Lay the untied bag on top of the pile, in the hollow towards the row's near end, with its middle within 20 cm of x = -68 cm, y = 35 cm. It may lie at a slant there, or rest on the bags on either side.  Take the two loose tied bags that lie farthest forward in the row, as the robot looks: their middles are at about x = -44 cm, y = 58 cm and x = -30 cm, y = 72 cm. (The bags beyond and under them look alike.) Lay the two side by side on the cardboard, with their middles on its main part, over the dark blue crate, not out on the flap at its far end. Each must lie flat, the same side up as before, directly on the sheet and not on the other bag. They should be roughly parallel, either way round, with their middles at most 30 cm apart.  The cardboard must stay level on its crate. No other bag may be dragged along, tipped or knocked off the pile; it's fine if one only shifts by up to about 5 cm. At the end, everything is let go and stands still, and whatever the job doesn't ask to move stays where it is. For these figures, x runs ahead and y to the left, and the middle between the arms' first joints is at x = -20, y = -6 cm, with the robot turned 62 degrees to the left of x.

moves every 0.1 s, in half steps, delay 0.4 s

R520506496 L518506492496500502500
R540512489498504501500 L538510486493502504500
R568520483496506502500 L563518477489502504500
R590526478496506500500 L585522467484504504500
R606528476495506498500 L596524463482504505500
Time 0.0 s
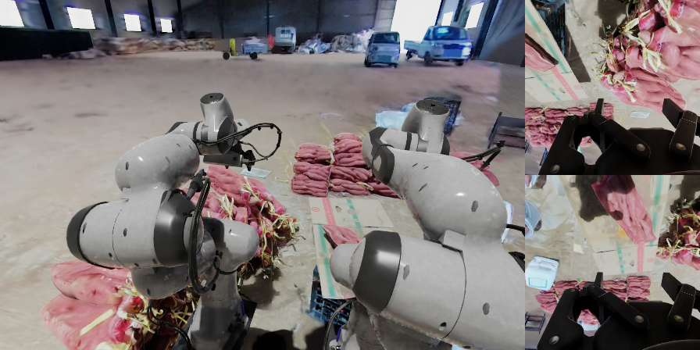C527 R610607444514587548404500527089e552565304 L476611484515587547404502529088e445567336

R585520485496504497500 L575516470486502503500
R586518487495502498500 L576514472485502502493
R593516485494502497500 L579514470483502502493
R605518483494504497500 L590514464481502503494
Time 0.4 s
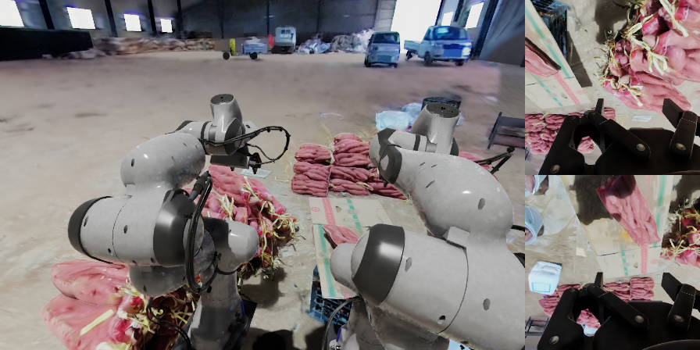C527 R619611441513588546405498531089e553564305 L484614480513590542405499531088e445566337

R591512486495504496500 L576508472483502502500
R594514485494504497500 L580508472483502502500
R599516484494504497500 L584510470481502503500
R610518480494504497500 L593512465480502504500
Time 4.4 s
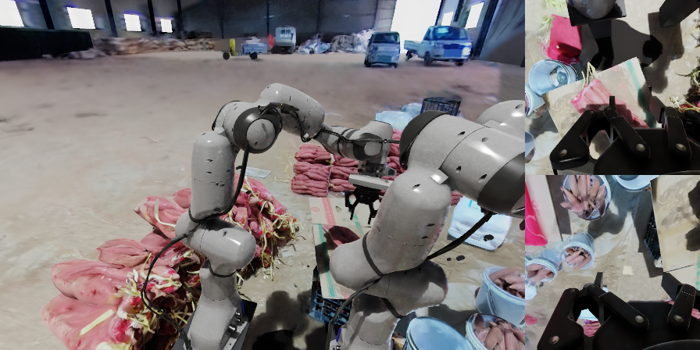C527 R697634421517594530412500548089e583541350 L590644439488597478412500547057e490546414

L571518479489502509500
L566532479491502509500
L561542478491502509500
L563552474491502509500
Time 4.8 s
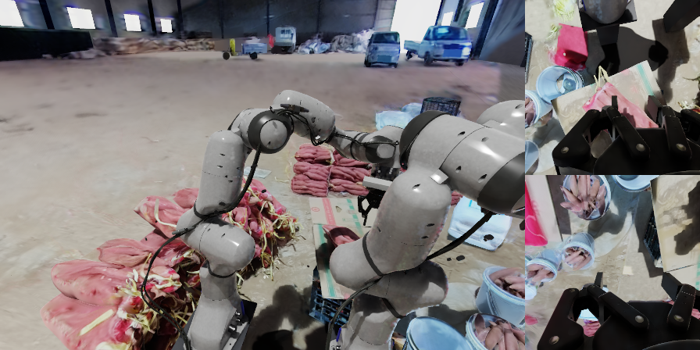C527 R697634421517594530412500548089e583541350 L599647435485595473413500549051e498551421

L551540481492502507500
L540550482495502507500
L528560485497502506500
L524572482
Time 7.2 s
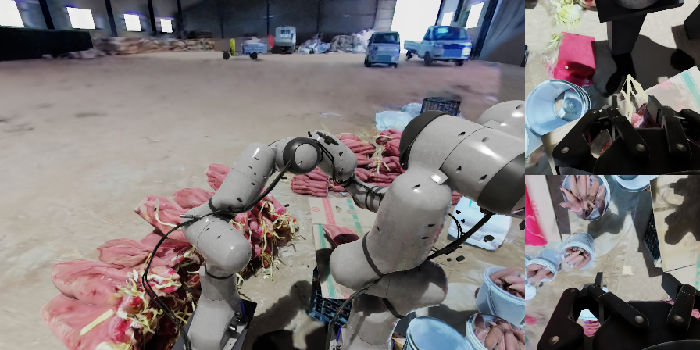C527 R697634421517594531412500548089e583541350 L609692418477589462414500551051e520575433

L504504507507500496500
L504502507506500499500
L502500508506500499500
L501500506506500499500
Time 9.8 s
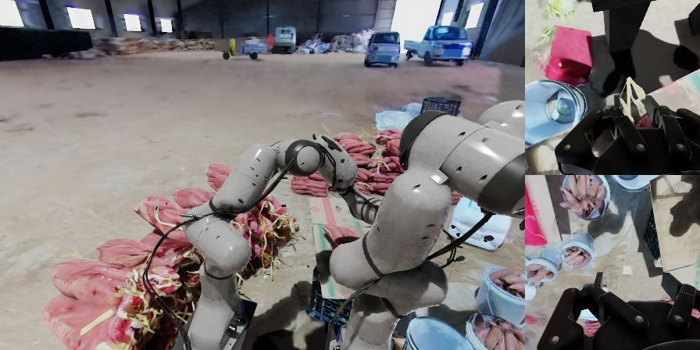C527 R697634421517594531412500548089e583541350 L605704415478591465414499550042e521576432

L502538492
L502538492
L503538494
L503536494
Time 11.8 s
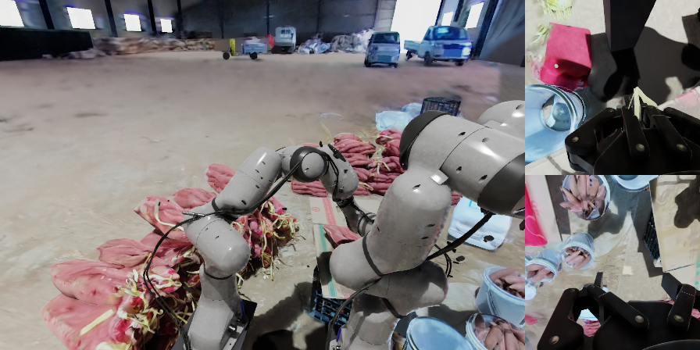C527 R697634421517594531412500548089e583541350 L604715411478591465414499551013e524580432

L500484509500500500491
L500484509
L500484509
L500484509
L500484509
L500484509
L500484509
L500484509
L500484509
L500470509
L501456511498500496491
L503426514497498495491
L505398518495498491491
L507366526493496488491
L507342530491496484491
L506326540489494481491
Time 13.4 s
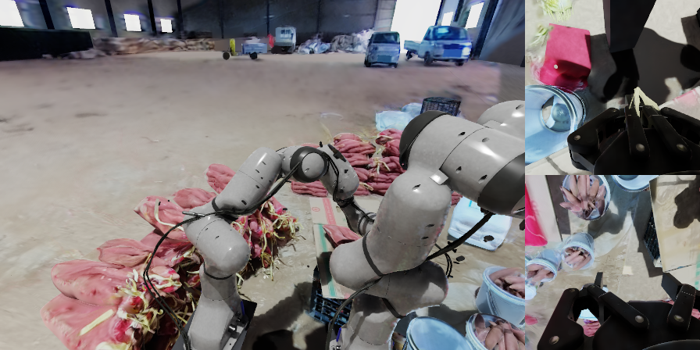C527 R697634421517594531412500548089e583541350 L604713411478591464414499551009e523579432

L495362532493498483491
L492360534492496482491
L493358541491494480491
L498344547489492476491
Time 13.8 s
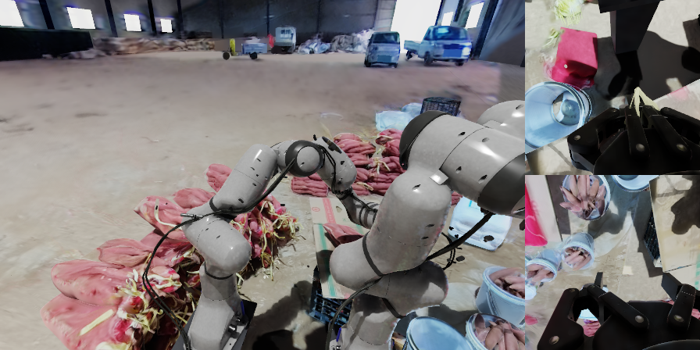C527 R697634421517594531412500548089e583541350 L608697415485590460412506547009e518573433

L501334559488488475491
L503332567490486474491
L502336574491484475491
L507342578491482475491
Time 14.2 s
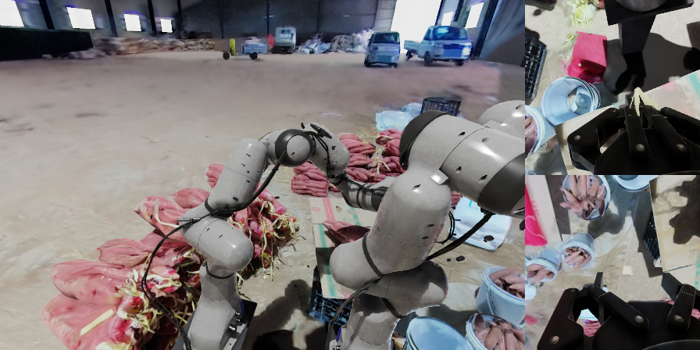C527 R697634421517594531412500548089e583541350 L611680422494589456411515544009e510565432

L511348586491480475491
L513352589491478475491
L513358593491474475491
L512362596491472475491
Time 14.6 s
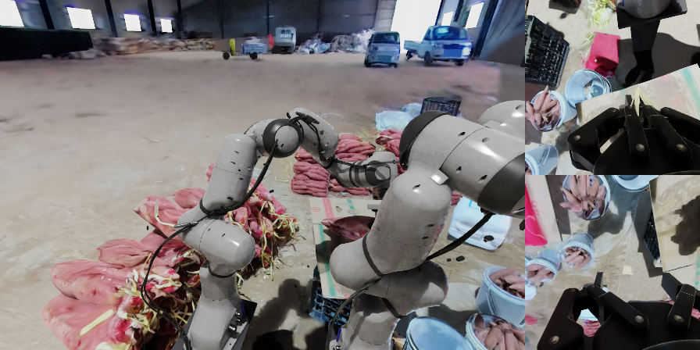C527 R697634421517594531412500548089e583541350 L612660435507588453410526536009e502558432

L509368600491470475491
L508372605492470477491
L506386597493470479491
L504398587495472482491
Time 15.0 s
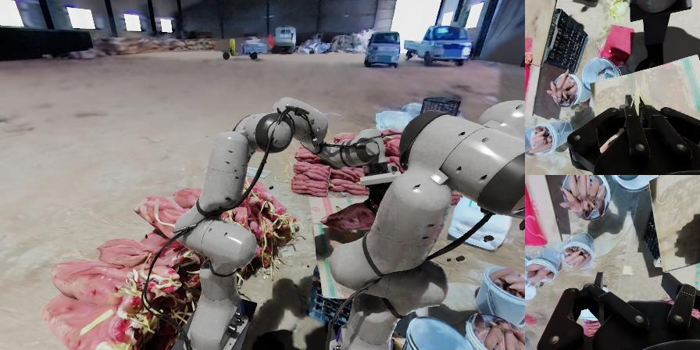C527 R697634421517594531412500548089e583541350 L614644452522585452410536524009e496555432

L506408577495474482491
L506426547495480487491
L506428549495480487491
L504426557497476486491
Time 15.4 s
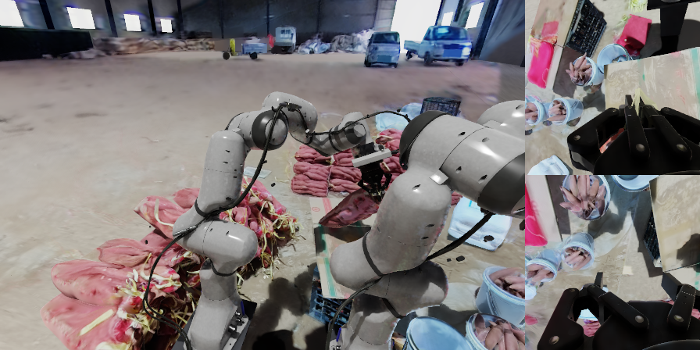C527 R697634421517594531412500548089e583541350 L613632469534583455410543511009e492554433

L503420571497472486491
L505426559498476488491
L504426566499474487491
L506428570499472487491
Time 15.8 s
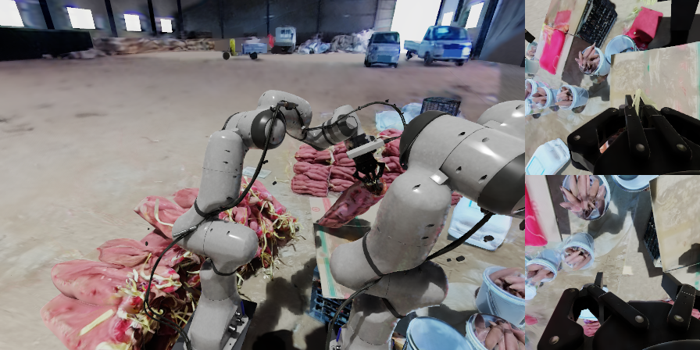C527 R697634421517594531412500548089e583541350 L612628478540581458411546503009e491554435

L507426578498468485490
L511430562498472485490
L508432569498472485490
L509432575498470485490
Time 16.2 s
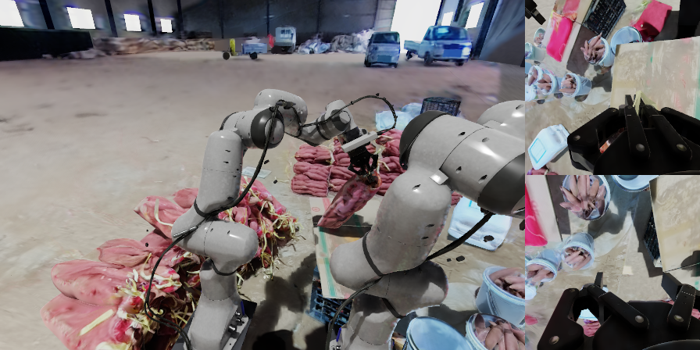C527 R697634421517594531412500548089e583541350 L610625487545581461412547496010e490555436

L507430587500466484490
L503430597500466484490
L501430600500466484490
L505432584498472485490
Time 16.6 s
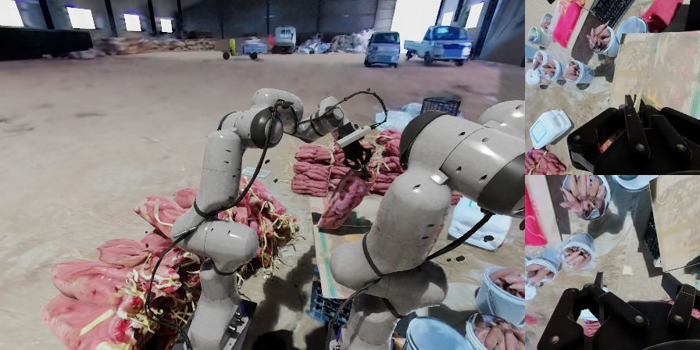C527 R697634421517594531412500548089e583541350 L607622497549580467413548487010e488555437

L509428578500472484490
L510424572500470484490
L514418559500470484490
L516410546503472485490
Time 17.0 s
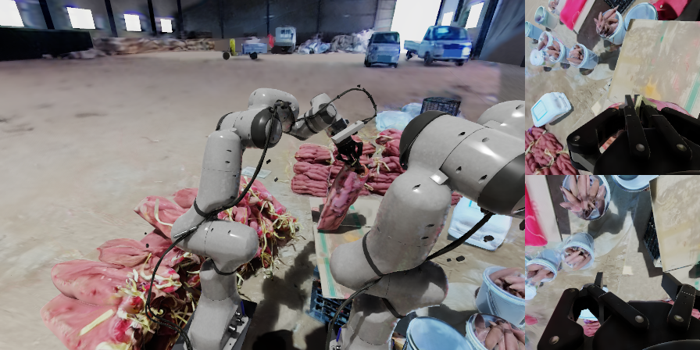C527 R697634421517594531412500548089e583541350 L603620510554580474416549477010e487556439

L520402532503472485490
L522394524503472485490
L523384517505472484490
L521376513507472484490
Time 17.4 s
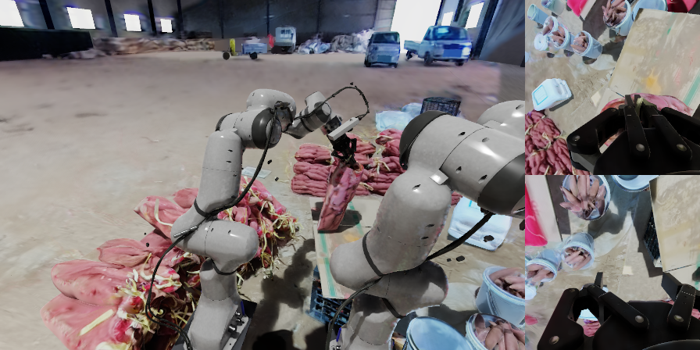C527 R697634421517594531412500548089e583541350 L601619518556580479419548467010e487557440

L518370508507472484490
L516368505510472485490
L505366502510472485490
L495364498510470485490
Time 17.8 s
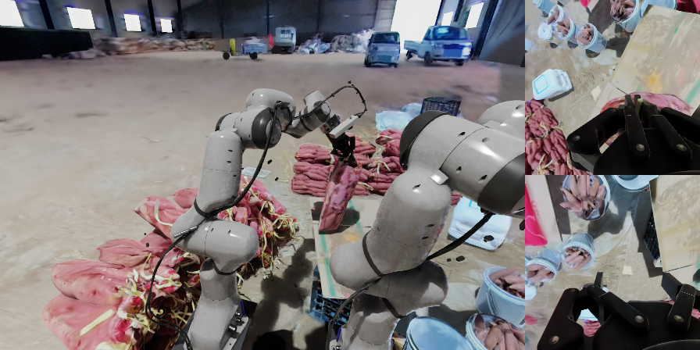C527 R697634421517594531412500548089e583541350 L602617520558580483422548460010e487556439

L470360491508472486490
L450354484508474486490
L436350478508476486490
L448368481507482484490
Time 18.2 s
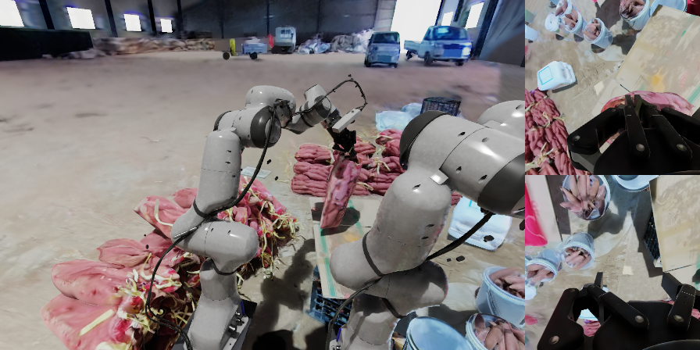C527 R697634421517594531412500548089e583541350 L601609520559580489426548453010e485553435

L444372474507484484490
L453384473506486485490
L459390475506486485490
L475400480506488485490
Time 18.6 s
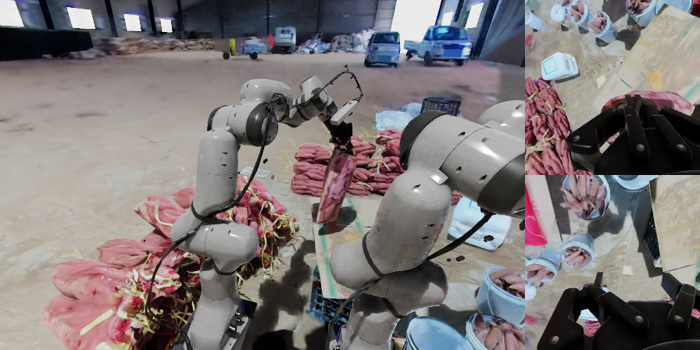C527 R697634421517594531412500548089e583541350 L593599519559580494429548449010e482548428

L490408485505490484490
L500414491506492483490
L506418494506492483490
L507418496506492483490
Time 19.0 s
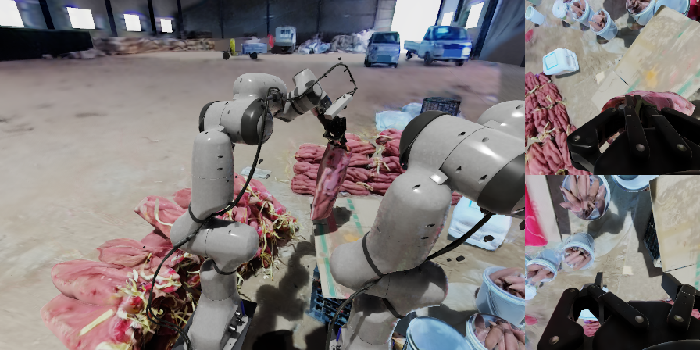C527 R697634421517594531412500548089e583541350 L587595517559581496430548447010e479545423

L508416498506492483490
L506422499507492484490
L507440501507494487490
L506468503504496491490
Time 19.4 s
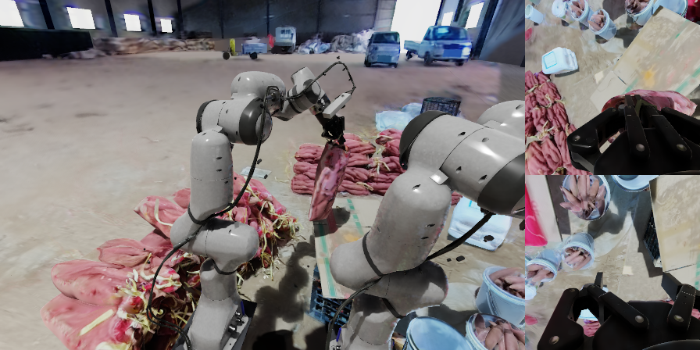C527 R697634421517594531412500548089e583541350 L586594516559581496431548446010e478544420

L506496506
L505516509
L505522509
L507514508
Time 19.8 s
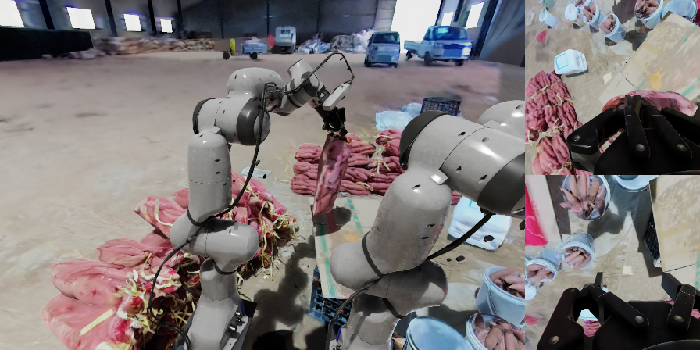C527 R697634421517594531412500548089e583541350 L587583515564577500435554446010e477543417

L507504508
L507494505
L505490504
L506488503
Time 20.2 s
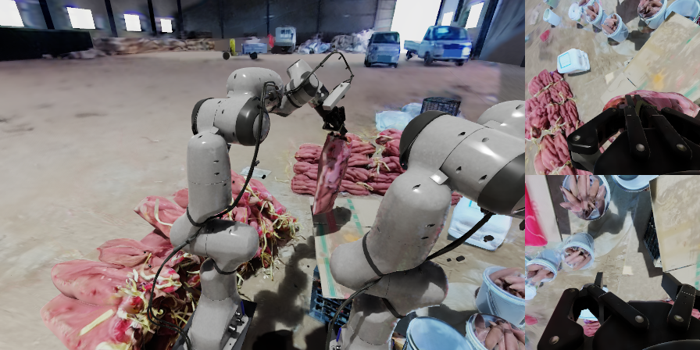C527 R697634421517594531412500548089e583541350 L586585515564577500436554445010e477543416

L504490503
L504492503
L503496501
L489492497
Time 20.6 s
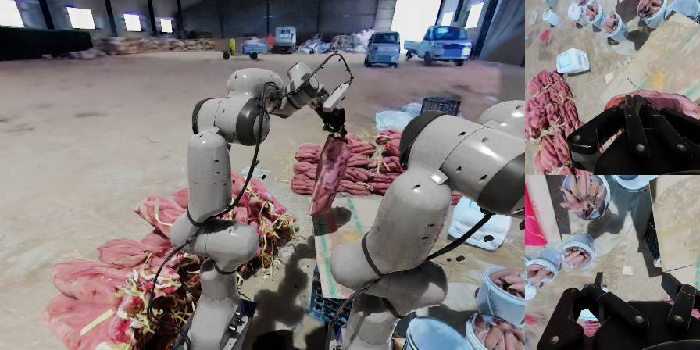C527 R697634421517594531412500548089e583541350 L587586516565576500436554445009e477543416

L478486494498498501491
L453468485498496501491
L432450476496492502491
L399430467497482504491
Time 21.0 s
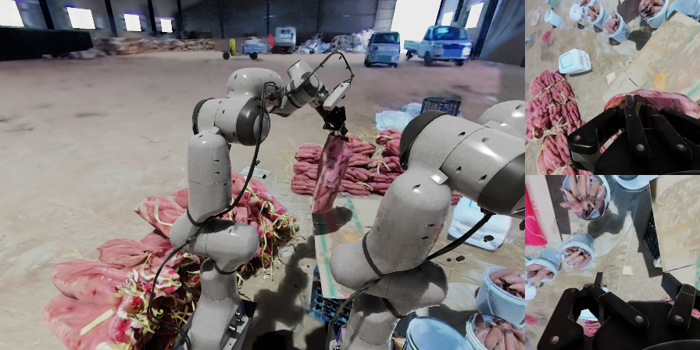C527 R697634421517594531412500548089e583541350 L587584516565576501437555446009e477543416

L373418460497472504491
L353416458497458504491
L342424455496448505491
L339434452495444503491
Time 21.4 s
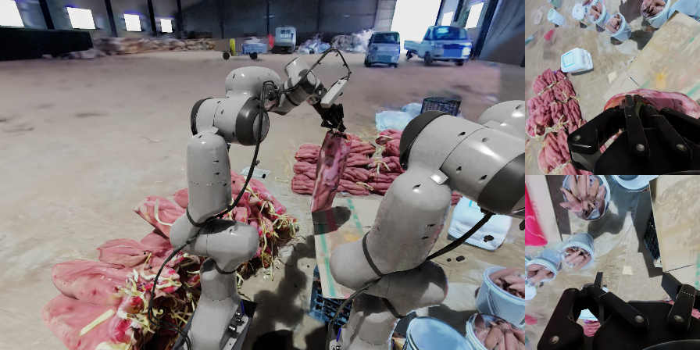C527 R697634421517594531412500548089e583541350 L581577517566575504439556444009e475542411

L338442455495440503491
L336446460495440503491
L337448465496438505491
L349458471497444506491
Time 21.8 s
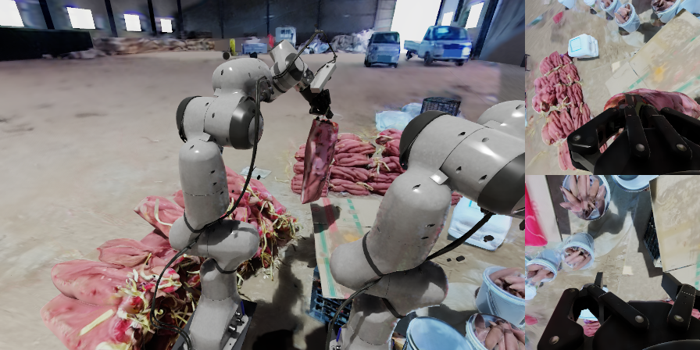C527 R697634421517594531412500548089e583541350 L565563515564575516451556434009e471540399

L361466476497448506491
L372472484498452505491
L375476489497452504491
L374478494497454504491
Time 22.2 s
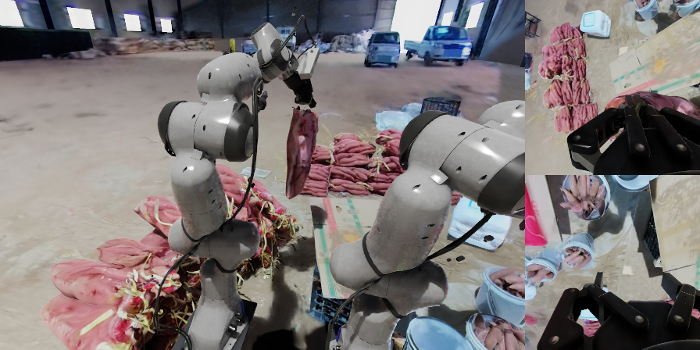C527 R697634421517594531412500548089e583541350 L546552510558575532471556422009e468540383

L375478496497454504491
L370480496498454505491
L368482497498452505491
L370484496500454504491
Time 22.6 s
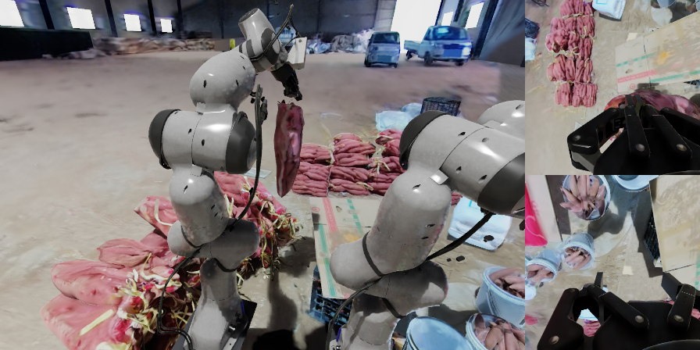C527 R697634421517594531412500548089e583541350 L531545507550575543488555417009e469542372

L367486498499454503491
L364490497499452503491
L367492498499454503491
L364496497498452505491
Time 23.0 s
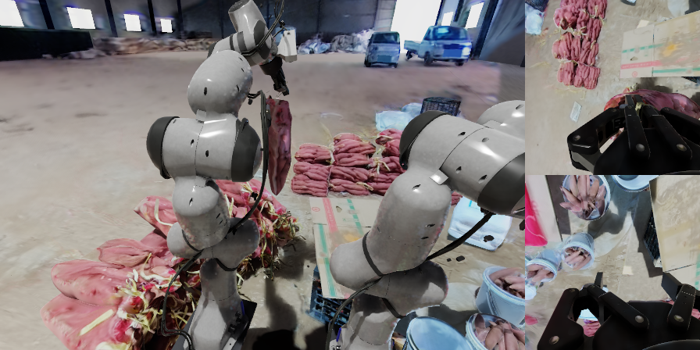C527 R697634421517594531412500548089e583541350 L519540506542576550502554416009e470544368

L362498498498452505491
L367500498500454504491
L362502498500454504491
L359504498500452504491
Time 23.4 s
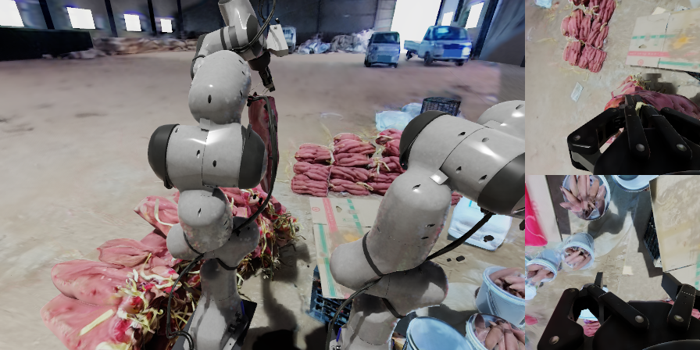C527 R697634421517594531412500548089e583541350 L504537505531576557519554418009e473546363

L362506498499454503491
L361508497499454503491
L358510496500452504491
L360510495498454505491
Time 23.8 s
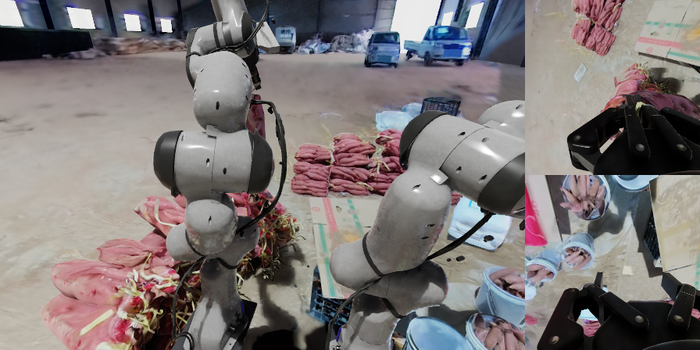C527 R697634421517594531412500548089e583541350 L490535504520576562534554423009e477548361

L358510491498452505491
L357508490500452504491
L361508488500454504491
L360508482500454504491
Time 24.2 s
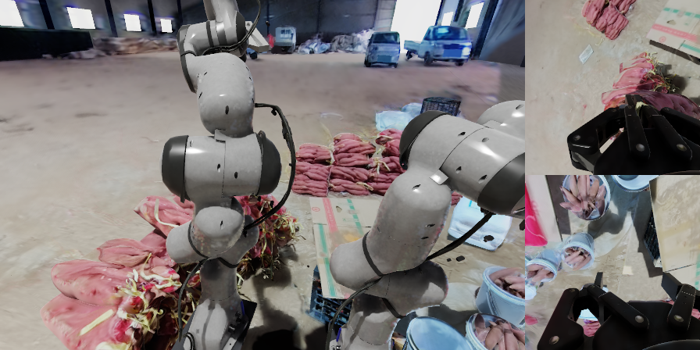C527 R697634421517594531412500548089e583541350 L476535504508576564548553430009e480549360

L358508475499452507491
L362508473499454507491
L363508466499454507491
L363508459499454507491
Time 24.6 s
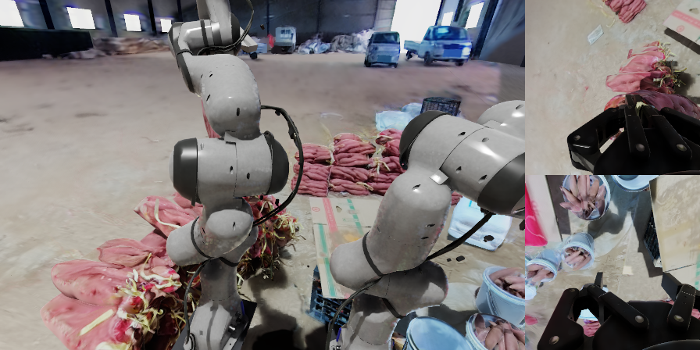C527 R697634421517594531412500548089e583541350 L464535503498577564559553439009e483550360

L366508455498454505491
L366510448498454505491
L366510444498454505491
L369510440498454508491
